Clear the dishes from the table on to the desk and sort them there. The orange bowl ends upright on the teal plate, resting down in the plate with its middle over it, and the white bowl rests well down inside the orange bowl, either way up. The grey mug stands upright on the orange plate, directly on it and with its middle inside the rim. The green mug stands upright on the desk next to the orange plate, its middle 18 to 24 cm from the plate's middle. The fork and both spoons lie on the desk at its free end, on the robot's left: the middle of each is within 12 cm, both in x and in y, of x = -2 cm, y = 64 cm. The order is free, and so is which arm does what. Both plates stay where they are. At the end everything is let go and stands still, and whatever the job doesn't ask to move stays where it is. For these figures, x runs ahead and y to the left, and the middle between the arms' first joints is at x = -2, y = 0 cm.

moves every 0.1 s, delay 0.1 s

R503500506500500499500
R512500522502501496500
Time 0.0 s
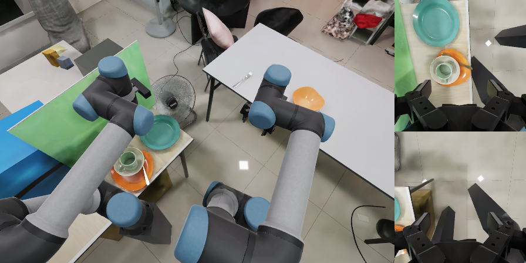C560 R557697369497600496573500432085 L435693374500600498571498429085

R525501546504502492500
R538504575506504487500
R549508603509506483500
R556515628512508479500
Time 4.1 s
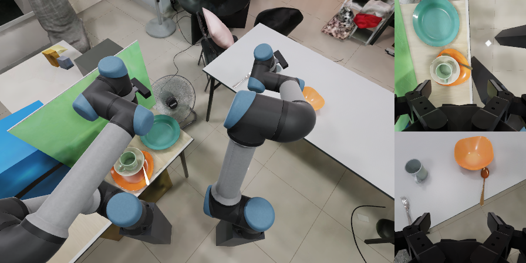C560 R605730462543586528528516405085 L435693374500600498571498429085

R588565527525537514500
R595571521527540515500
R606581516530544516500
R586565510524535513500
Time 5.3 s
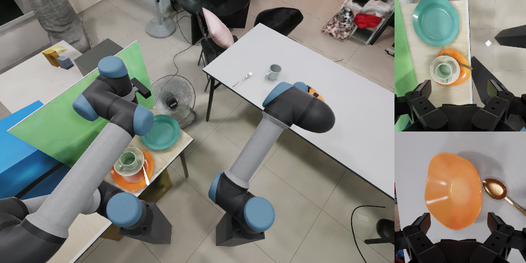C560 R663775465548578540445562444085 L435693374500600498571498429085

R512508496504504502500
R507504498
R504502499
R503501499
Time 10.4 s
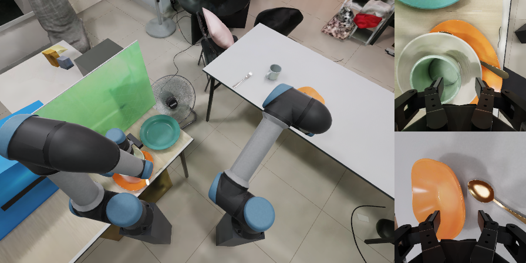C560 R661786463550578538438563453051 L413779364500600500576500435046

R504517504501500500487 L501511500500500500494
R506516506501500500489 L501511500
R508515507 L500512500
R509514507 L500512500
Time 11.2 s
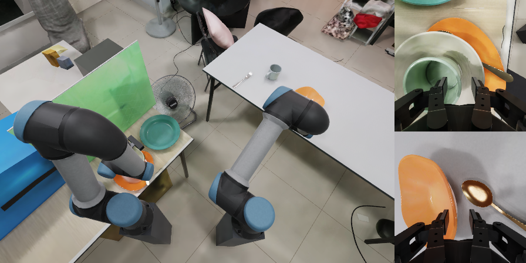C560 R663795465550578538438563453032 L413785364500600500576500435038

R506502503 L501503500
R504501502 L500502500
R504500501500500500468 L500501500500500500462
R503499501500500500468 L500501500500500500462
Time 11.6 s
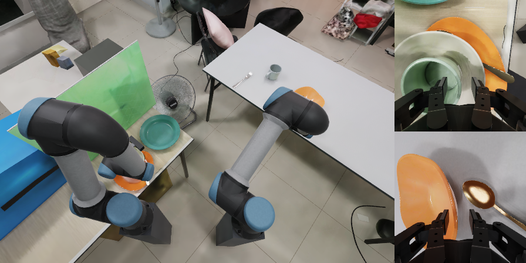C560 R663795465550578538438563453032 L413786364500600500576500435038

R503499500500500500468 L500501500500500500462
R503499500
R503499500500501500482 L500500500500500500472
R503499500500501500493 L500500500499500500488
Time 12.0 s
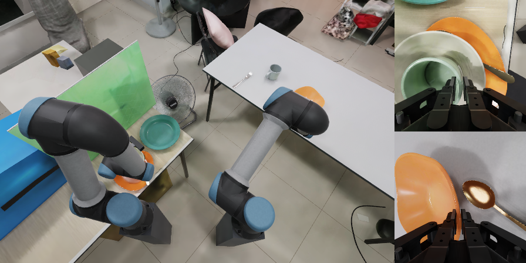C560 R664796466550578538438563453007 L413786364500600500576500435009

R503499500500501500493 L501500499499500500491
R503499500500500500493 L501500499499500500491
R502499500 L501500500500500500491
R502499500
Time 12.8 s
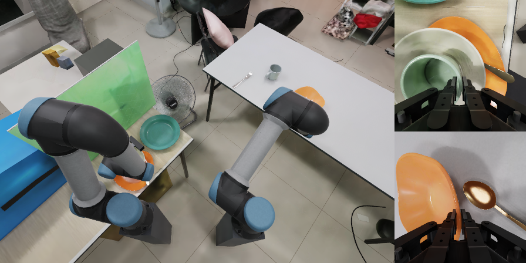C560 R664795466550578538438563453007 L413786364500600500576500435008

R502495500 L500488500
R502494500 L500483500
R502492500 L500478501
R502491500 L500481501
R502490500 L500480502
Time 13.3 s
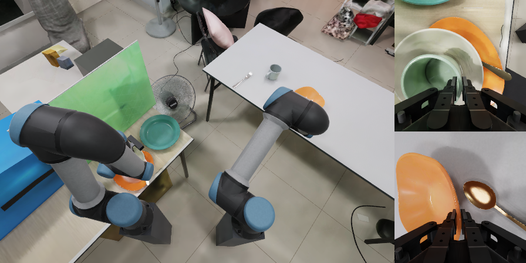C560 R664795465550578538438562452007 L413783363500600500576500435008

R502488500 L500479502
R502487501 L500477502
R502486501 L500475502
R502485501 L500474502
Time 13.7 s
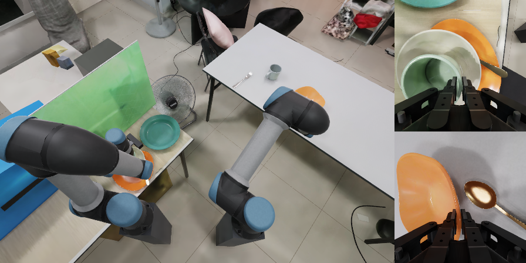C560 R664794465550578537438562452007 L413778363500600500576500435008

R502485501 L500474502
R502485501 L500473502
R502485501 L500474502
R502485501 L500474502
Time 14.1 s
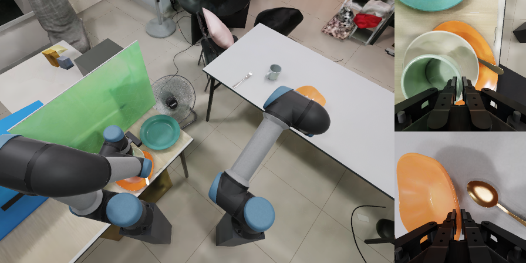C560 R664792465550578537438562452007 L413771363500600500576500435008

R502485501 L500474502
R502485501 L500473502
R502485501 L500474502
R502486500 L500475502
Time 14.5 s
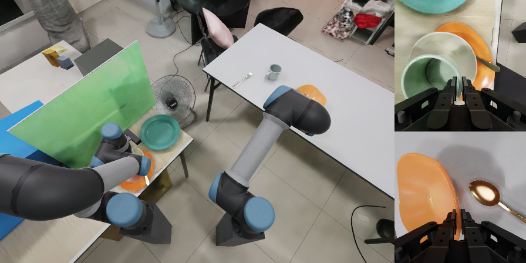C560 R664790465550578537438562452007 L413766363500600500576500435008

R502486500 L500476502
R502487500 L500478502
R502487501 L500479502
R502488501 L500481502
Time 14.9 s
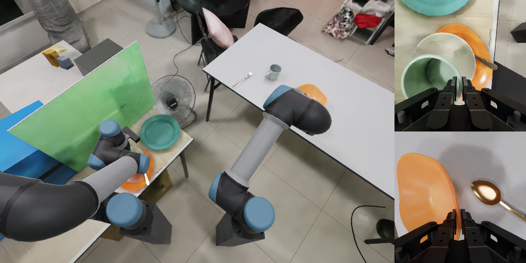C560 R664788465550578537438562452007 L413761363500600500576500435008

R502488501 L500483502
R502490501 L500486502
R502490501 L500487502
R502491501 L500488502
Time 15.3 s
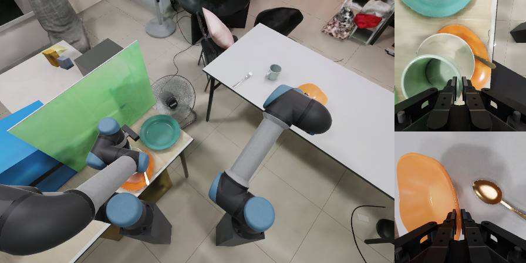C560 R664787465550578537438562452007 L413757363500600500576500435008

R502491501 L500488502
R502491501 L500489502
R501491500 L500489502
R501491500 L500490502
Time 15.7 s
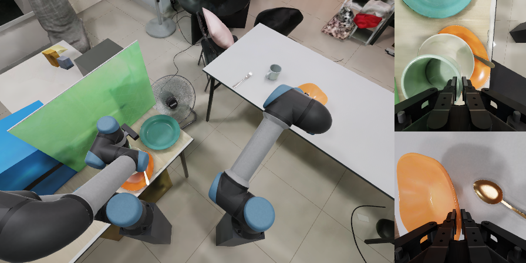C560 R664786465550578537438562452007 L413755363500600500576500435008

R501491500 L500491502
R502491501 L500492502
R502492501 L500492502
R502492501 L500492502
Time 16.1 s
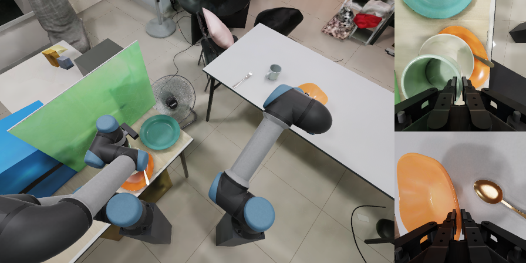C560 R664785465550578537438562452007 L413754363500600500576500435008

R502492501 L500493502
R502492501 L500493502
R502492501 L500493501
R502492501 L500493501
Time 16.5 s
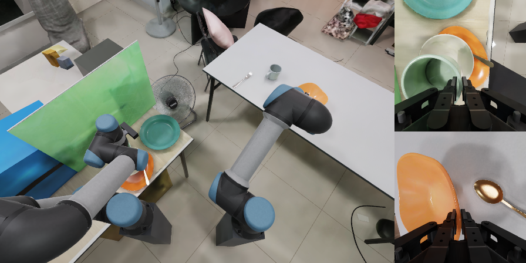C560 R664785465550578538438562452007 L413752363500600500576500435008

R502493501 L500493501
R501494500 L500493502
R501496500 L500493502
L500493502
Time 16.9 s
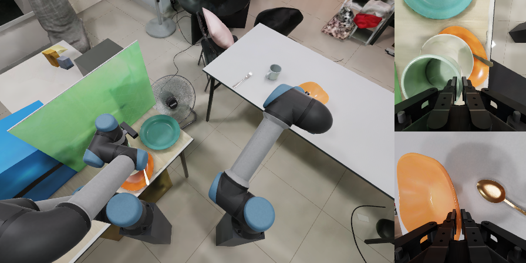C560 R664783466550578538438563453007 L413751363500600500576500435008

L500494502
L500495502
L500496502
L500496502
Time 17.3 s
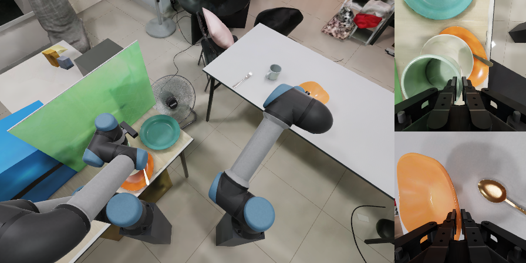C560 R664782466550578538438563453007 L413751363500600500576500435008

L500497501
L500498501
hold
hold
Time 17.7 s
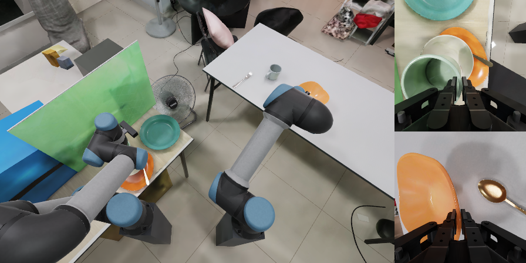C560 R664782466550578538438563453007 L413750364500600500576500435008

hold
L495502501500497500492
L482510502500490500492
L462522502500480500492
L439536498500469500492
L418549490500460500492
L403560476500453500492
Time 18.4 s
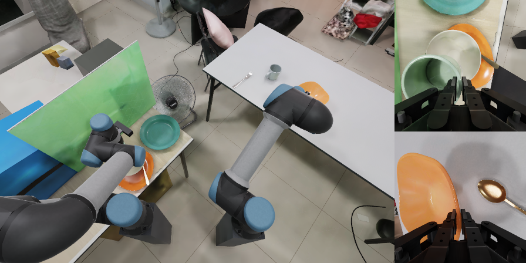C560 R664783466550578538438563453007 L405754365500600500584500446008

L397566461499450500492
L420553464499461500492
L427551456499463500492
L440545454499468500492
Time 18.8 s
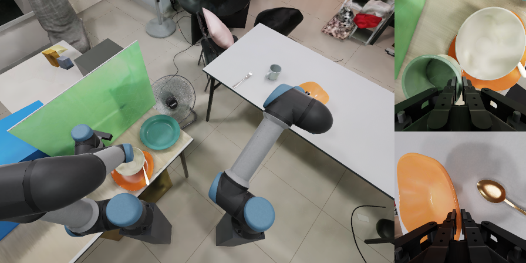C560 R664783465550578538438563453007 L382767360500600500598500481008

L452538458499474500492
L467527468500481500492
L481518478500488500492
L491510487500494500492
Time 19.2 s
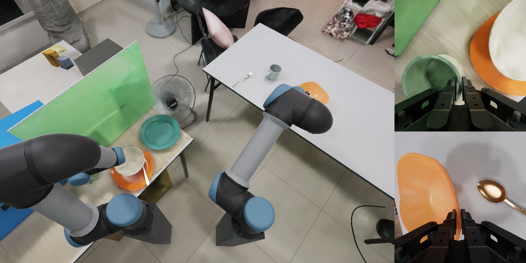C560 R664783465550578538438563453007 L369776351500600500600500503008

L496506492499497500492
L499504495
L500503496
L500502497
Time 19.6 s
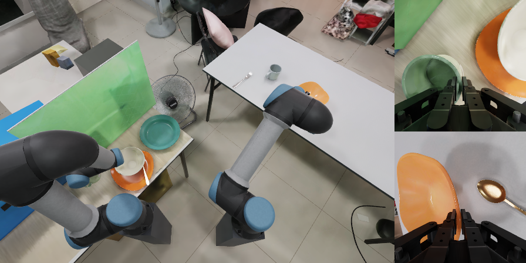C560 R664783465550578538438563453007 L368778349500600500600500507008

L500502497
L500502497
L500502497
L500502498
L500502498
L501502498
L501501498
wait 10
R491500503500499500493
R466501511500494500493
R427502521500487500493
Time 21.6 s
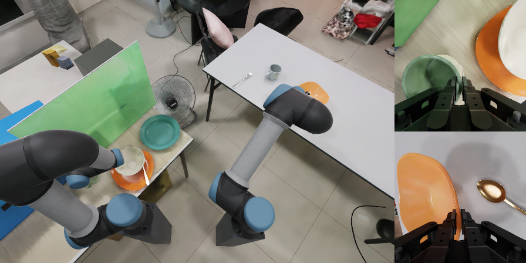C560 R664783466550578538438563453007 L368778349500600499600500507008

R379502531500478500493
R392500527500481500493
R354500528500474500493
R387499519500480500493
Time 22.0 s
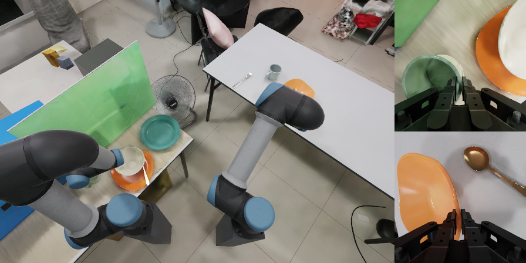C560 R643784472544578544445562445007 L368778349500600499600500507008

R345499516500472500493
R378498510500478500493
R332498501500470500493
R368497498501476500493
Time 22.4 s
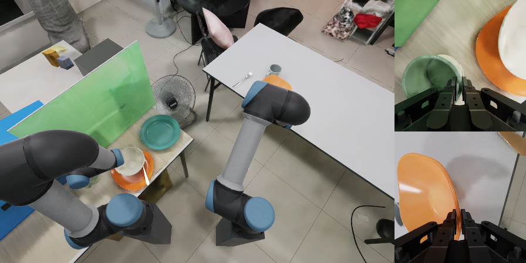C560 R611785477534579551457562434007 L368778349500600499600500507008

R323497484501467500493
R362497484501474500493
R396497486501480500493
R361496468500473500493
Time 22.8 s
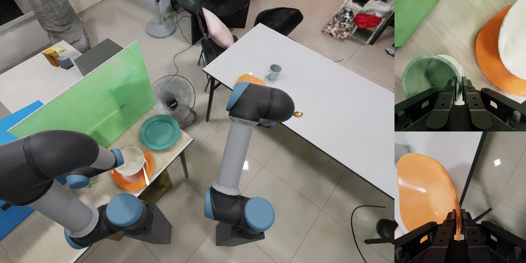C560 R574785476522578558473562426007 L368778349500600499600500507008

R391496473500479500493
R341495447500468500493
R374495455501475500493
R404495464501481500493
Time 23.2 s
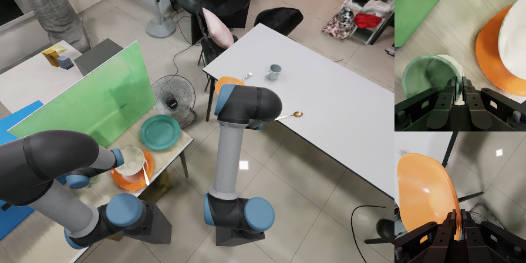C560 R544785470509579561488562422007 L368778349500600499600500507008

R376494441501474500493
R404495452501479500493
R367493420501469500493
R396494434501475500493
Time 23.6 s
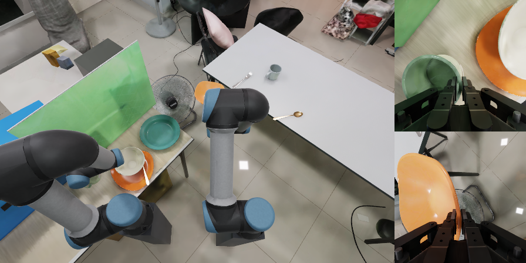C560 R517785459497579562503562422007 L368778349500600500600500507008

R374492407501469500493
R405493427501476500493
R393491405501471500493
R421493426501478500493
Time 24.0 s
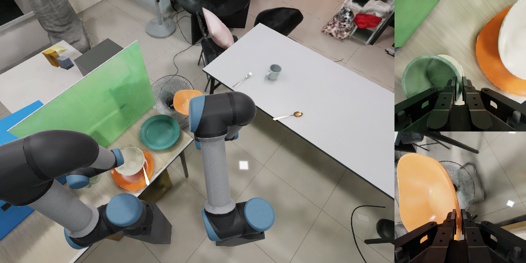C560 R486784439482578559523562425007 L368778349500600500600500507008

R415491410501475501493
R418491403501474501493
R436492422501479501493
R444492425501481501493
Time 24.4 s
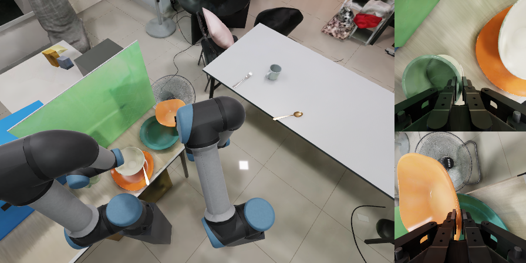C560 R468783421471578555536562431007 L368778349500600500600500507008

R459493442501485500493
R472494460501490500493
R482496475501493500493
R490496487501496500493
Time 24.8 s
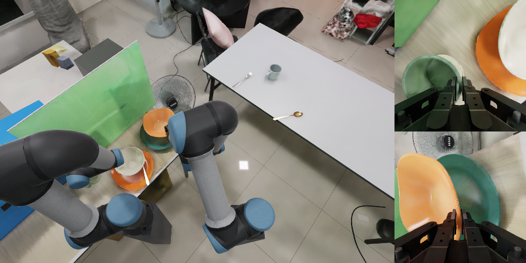C560 R457782407464578552544563436007 L368778349500600500600500507008

R494497493
R496497497
R497497498
R497497499
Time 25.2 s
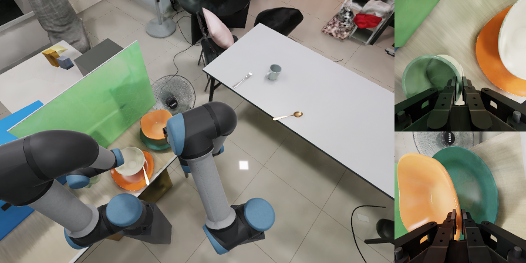C560 R455781405463578551546563437007 L368778349500600500600500507008

R498497499
R498497500
R498502500 L500504500
R499507500 L500508500
R499512500 L500512500
R499517500 L500515499
R499520500 L500517498
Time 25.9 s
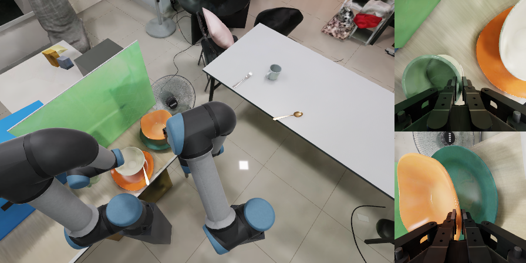C560 R455783404463578551546563438007 L368779349500600500600500507008

R499521500 L501519498
R500522500 L501519497
R500522500 L501518497
R500520500 L501517497
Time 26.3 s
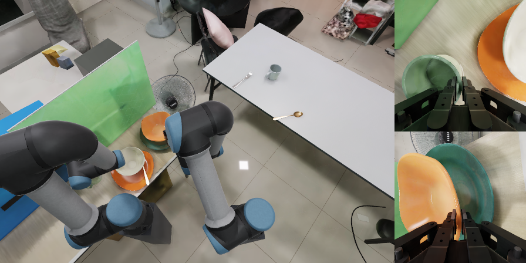C560 R455788404463578551546563438007 L367784350499600500600501507008

R500519501 L501515497
R500517501 L501514497
R500516501 L501513497
R500512501 L501511497
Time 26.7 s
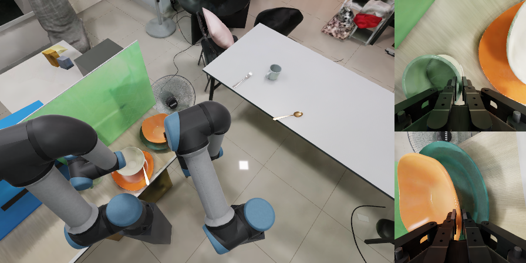C560 R455792404463577551546563438007 L367786350499600500600501507008

R500508501 L501508497
R499504501 L502506496
R499502501 L502504496
R499501501500500500514 L502503496500500499524
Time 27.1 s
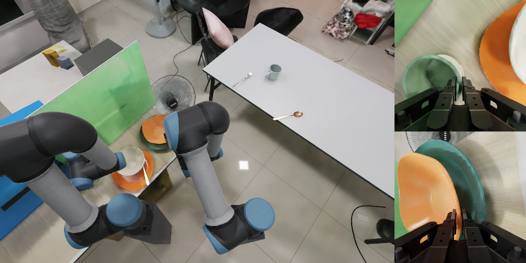C560 R455794404463577551546563438007 L367788350499600500600501507008

R500500501500500500513 L501502497500500499524
R500500501500500500513 L501501497499500499524
R500499500500500500513 L501501497499500500524
R503492496500500500505 L501494497499500500518
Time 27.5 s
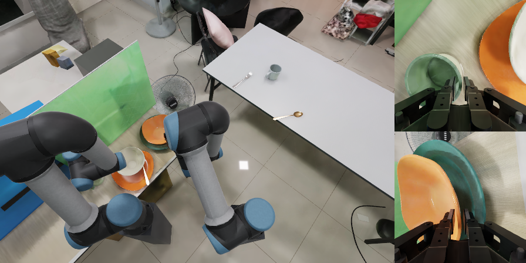C560 R455794404463577551546563438018 L367788349500600501600500507022

R507485491 L501486498
R508466490500500500505 L501474498
R508450491500500500505 L501465498
R505445493500500500508 L501463498
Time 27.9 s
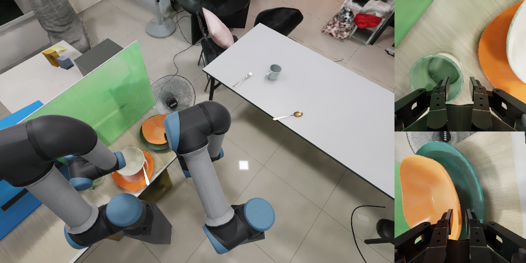C560 R456791403463578551546563438020 L368785349500600500600500507032

R503445496500500500508 L500463498
R502459497 L500473499
R501472498 L500482499
R501483499 L500490499
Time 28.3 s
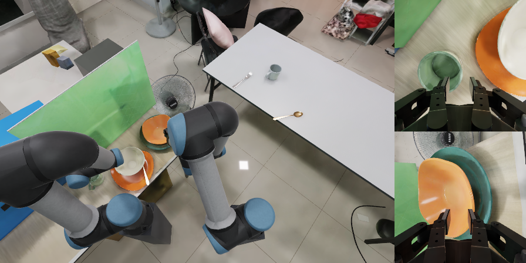C560 R457779401463577551546563438028 L368777349500600500600500507032

R501491499 L500495499
R501495500 L500498499
R500497500
R500497500
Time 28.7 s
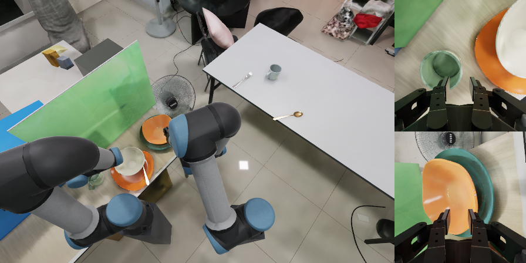C560 R457777401463577551546563438028 L368775349500600500600500507032

R500498500
R500498500
R505499507500501499500
R520503527500504496500
R544510557500508492500
R577517591500513487500
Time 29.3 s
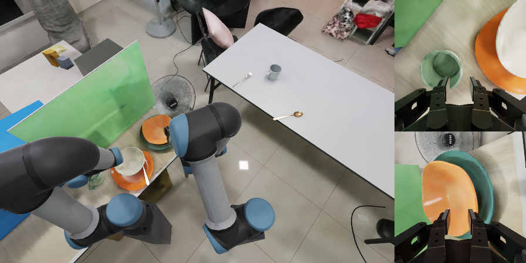C560 R459777403464578551546563437028 L368775349500600500600500507032

R570516580500511488500
R601521600499515484500
R581517575498511487500
R618521593496515483500
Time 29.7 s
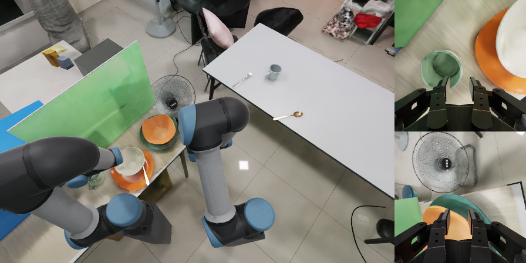C560 R480781426480581555546557432028 L368775349500600500600500507032

R594517571497512486500
R638521587494515482500
R610516565495512486500
R657520575491516482500
